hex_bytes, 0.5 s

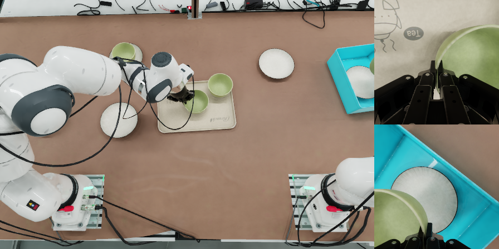R 886 850 521, -13 98 14, 69 19 -70, 6. L -37 985 450, 19 98 0, 98 -19 0, 6. Camera 1038, -2 95 32, 100 2 0

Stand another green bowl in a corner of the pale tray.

7947C280A8028087FEFFE7FB7FC7CE7F87FF8047DD
